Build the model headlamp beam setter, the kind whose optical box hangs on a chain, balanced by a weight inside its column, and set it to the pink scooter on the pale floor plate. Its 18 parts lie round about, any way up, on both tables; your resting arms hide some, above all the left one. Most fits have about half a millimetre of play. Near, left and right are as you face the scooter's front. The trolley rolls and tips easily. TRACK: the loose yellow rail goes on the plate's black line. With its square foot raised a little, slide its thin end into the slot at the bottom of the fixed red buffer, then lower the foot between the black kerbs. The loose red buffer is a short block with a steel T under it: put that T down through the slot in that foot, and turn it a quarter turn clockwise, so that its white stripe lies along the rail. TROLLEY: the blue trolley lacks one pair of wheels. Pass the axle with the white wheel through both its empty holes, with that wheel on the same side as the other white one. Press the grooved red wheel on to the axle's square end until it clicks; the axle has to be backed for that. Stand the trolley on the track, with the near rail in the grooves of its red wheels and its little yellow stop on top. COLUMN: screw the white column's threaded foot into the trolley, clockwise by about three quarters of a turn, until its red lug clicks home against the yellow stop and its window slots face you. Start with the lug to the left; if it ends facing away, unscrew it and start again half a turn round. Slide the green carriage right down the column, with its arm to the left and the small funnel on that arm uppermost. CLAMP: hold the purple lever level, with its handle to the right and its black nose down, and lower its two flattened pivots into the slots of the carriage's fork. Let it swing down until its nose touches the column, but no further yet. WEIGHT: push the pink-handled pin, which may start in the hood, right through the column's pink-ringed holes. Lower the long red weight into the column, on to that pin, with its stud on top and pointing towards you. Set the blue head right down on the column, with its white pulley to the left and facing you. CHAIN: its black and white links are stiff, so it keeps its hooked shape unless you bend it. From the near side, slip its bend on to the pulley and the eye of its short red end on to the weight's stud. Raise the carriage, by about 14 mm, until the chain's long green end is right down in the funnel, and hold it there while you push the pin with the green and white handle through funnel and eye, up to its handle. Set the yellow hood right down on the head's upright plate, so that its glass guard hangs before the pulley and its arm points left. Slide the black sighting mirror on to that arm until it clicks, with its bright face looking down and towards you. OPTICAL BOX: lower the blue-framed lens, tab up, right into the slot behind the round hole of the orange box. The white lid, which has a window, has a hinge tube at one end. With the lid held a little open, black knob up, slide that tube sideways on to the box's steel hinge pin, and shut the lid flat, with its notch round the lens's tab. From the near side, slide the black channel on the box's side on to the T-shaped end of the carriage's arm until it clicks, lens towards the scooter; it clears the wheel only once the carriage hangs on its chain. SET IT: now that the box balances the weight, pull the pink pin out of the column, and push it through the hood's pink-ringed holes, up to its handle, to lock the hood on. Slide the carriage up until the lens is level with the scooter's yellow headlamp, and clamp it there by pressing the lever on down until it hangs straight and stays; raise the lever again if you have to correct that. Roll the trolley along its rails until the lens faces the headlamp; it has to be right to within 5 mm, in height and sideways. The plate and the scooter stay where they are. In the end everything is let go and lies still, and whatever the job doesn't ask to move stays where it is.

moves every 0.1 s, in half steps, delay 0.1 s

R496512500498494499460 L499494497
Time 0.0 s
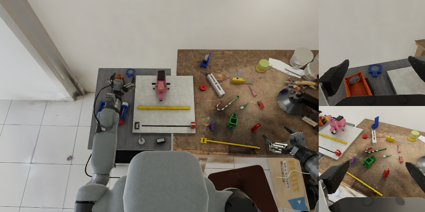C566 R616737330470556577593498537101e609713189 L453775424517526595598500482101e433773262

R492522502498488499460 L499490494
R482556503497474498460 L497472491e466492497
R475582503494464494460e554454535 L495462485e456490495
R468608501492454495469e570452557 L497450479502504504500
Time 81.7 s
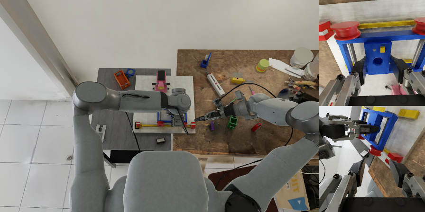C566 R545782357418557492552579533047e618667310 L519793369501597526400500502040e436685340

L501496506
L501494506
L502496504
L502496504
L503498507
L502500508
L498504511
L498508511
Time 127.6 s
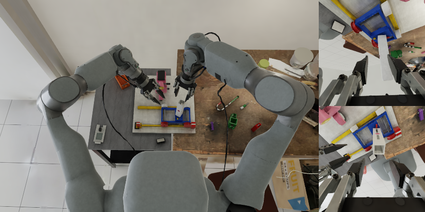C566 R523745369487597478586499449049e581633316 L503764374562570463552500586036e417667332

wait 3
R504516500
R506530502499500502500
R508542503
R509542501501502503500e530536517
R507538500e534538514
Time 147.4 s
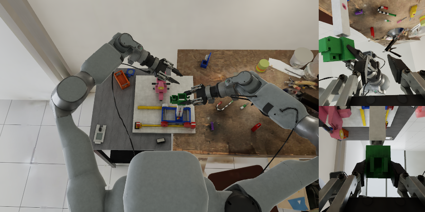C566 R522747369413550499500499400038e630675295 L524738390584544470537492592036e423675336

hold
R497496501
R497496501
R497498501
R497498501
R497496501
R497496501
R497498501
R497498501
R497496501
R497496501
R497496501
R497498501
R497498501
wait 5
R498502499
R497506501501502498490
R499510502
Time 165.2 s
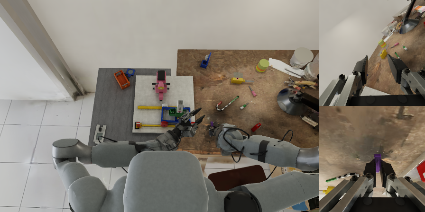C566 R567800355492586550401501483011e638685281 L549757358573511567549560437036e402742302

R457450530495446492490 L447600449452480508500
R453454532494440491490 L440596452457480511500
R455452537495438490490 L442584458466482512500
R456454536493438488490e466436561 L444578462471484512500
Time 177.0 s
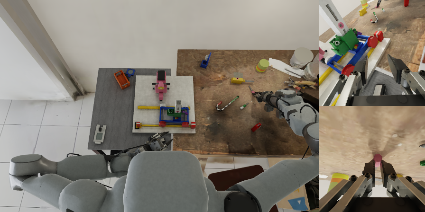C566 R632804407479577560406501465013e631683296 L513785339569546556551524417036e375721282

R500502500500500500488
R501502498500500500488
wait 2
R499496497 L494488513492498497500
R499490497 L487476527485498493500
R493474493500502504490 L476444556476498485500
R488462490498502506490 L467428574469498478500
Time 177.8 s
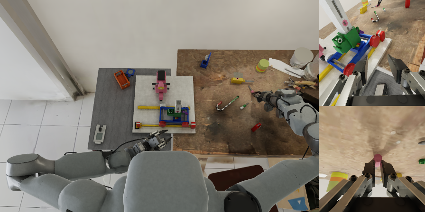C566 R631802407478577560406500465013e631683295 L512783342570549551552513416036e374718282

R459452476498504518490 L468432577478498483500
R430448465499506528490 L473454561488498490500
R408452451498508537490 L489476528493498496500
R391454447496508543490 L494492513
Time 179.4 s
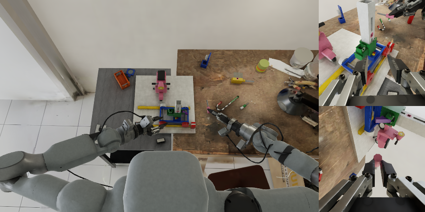C566 R556774368432529567453412490013e642687264 L506772354575549544554494416036e370710281

R383498427492506545490
R382502424491506544490
R389508432491506540490
R397504441492506538490
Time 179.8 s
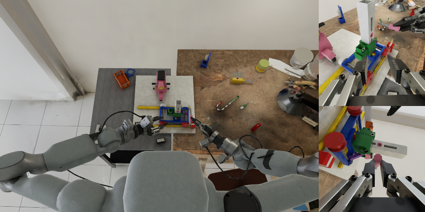C566 R531772354430507571486401496013e637692282 L506772354575549544554494416036e370710281

R427506465494504527490e457552586
R453508484495502518490e460532570
R479506499498500506490
R493506503
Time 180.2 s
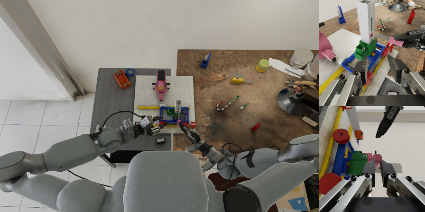C566 R521772350432498573501400499013e630700296 L506772354575549544554494416036e370710281

R501504503e489492521
Re489492521
hold
hold
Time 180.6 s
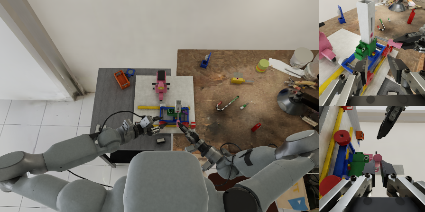C566 R521773351432499573501400499013e629700299 L506772354575549544554494416036e370710281

hold
hold
R500500504500500500508
R498500506
R499498509e485486526
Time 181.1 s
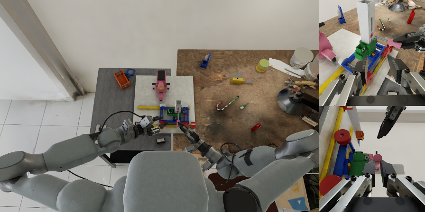C566 R521773351432499573500400499013e628699299 L506772354575549544554494416036e370710281

R498498511e482482531
R497500508
R500502507
R499500509
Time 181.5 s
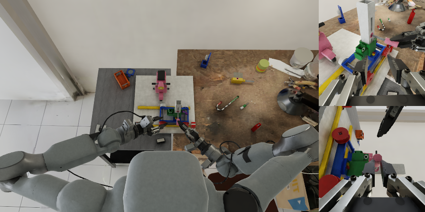C566 R521773353432499573500400499014e626698304 L506772354575549544554494416036e370710281

R499500509e487486520
R499498509e485484524
R499500509
R500500507
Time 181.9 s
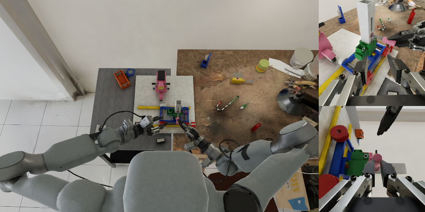C566 R520773355432499573500400499014e624696306 L506772354575549544554494416036e370710281

R501500510
R501500510
R500500512
R500500512e491490513
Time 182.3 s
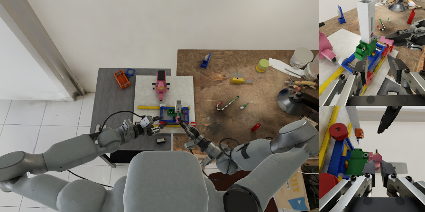C566 R521773356432499573500400499014e623696307 L506772354575549544554494416036e370710281

R500500512e489490514
R500500507
R500500507
R499500509
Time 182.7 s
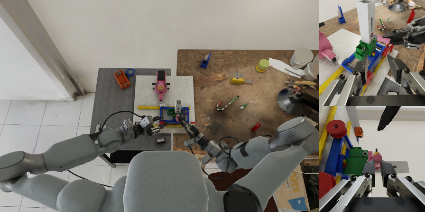C566 R521773358432499573500400499014e622695309 L506772354575549544554494416036e370710281

R499500509
R500500512
R500500512
R500500512
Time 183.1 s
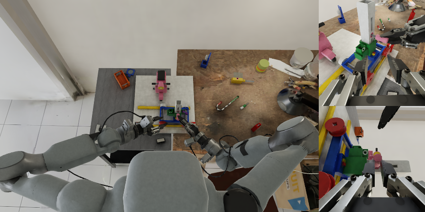C566 R521773360432499573500400499014e621695309 L506772354575549544554494416036e370710281

R498500511e492490509
R500500512e492490509
R500500507
R500500507
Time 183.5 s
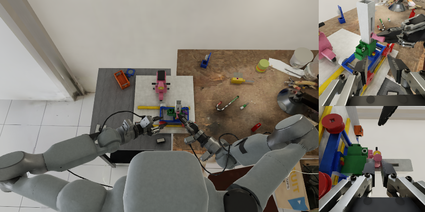C566 R521773362432499573500400499014e620694311 L506772354575549544554494416036e370710281

R498500506
R500500504
hold
hold
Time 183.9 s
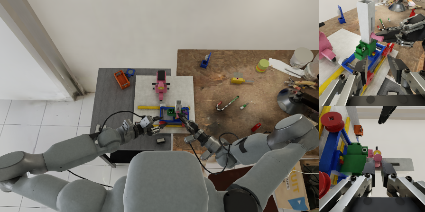C566 R521773363432499573500400499014e620694311 L506772354575549544554494416036e370710281

hold
R499500502498498499522
R500500500498498499522
R501498498500500500517
R500502496499500502505
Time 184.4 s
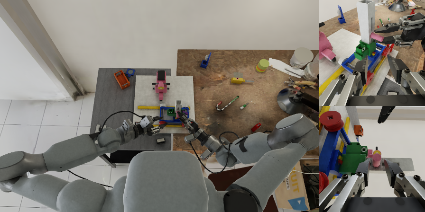C566 R521772363431499572500400499032e620693311 L506772354575549544554494416036e370710281

R504502493
R508502491
R522502481498500499500
R533502471497502498500
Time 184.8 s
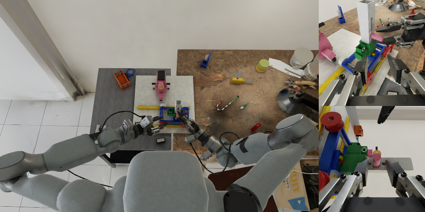C566 R522772361431499572500400499035e622691309 L506772354575549544554494416036e370710281

R559500471489504488500
R578500474481506481500
R604494486472510473500
R616494489465512466500
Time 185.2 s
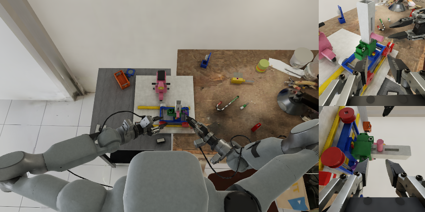C566 R535774357434515574489401510035e627680301 L506772354575549544554494416036e370710281

R624482496465514461500e512344396
R625482497464514460500e473336428
R630484498464514460500
R631484499463512457500
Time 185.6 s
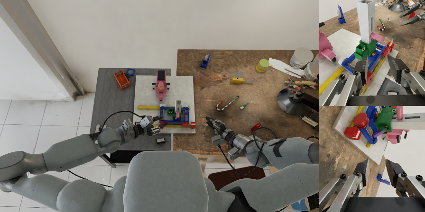C566 R560774356450551570466414539035e626651286 L506772354575549544554494416036e370710281

R631490496462512459500
R627490498463512457500
R630492500463512457500
R629490499462510459500e429450511
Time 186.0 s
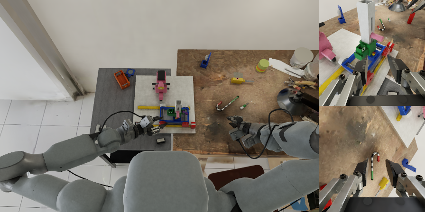C566 R586773354476581554449442564035e607626286 L506772354575549544554494416036e370710281

R629490502463510457500e440470523
R628490508463512457500
R615494505465510461500
R607496504468508465500
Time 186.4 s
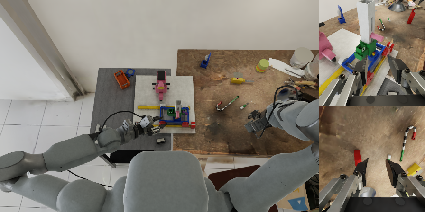C566 R612772353506595529444479580035e594620292 L506772354575549544554494416036e370710281

R573498501477506476500e481516540
R544500505487504487500e497514524
R518504502496502495500
R507504500
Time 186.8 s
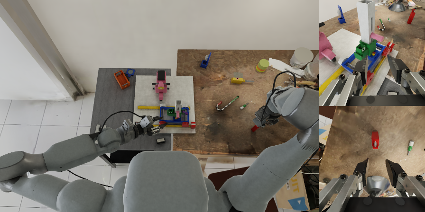C566 R625771354521597515446498584035e588622299 L506772354575549544554494416036e370710281

hold
R499502497
hold
R499502497
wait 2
R499516497
R496530495
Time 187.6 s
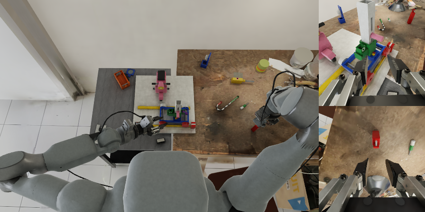C566 R626772354522596515446499584035e588622300 L506772354575549544554494416036e370710281

R493542493
R492542495
R493536496499498502500
R494524498
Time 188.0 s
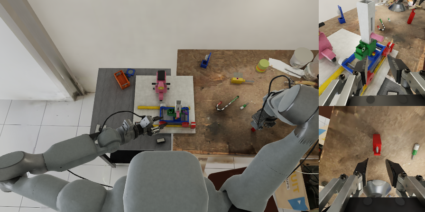C566 R625779353522596515445499584035e590626304 L506772354575549544554494416036e370710281

R499518502
R502518504e517514504
R502518504e519514503
R502514501
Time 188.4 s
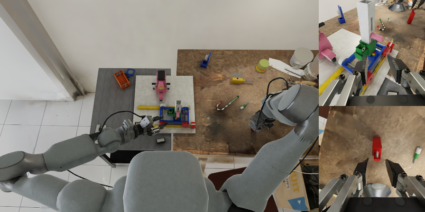C566 R625783353521596515445499583035e591628306 L506772354575549544554494416036e370710281

R501510503
R502508501
R501510503
R502510504
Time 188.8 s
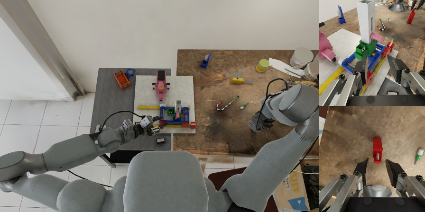C566 R625784353521597515445499583035e593630307 L506772354575549544554494416036e370710281

R502510504
R501506503
hold
hold
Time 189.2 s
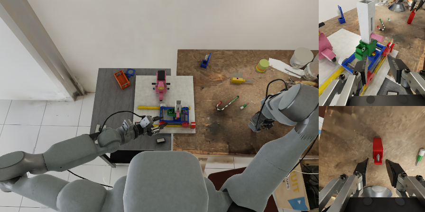C566 R625786353521597515445499583035e593631307 L506772354575549544554494416036e370710281

hold
R499502502499500502465
R501504503499500502465
R501502503500502500476
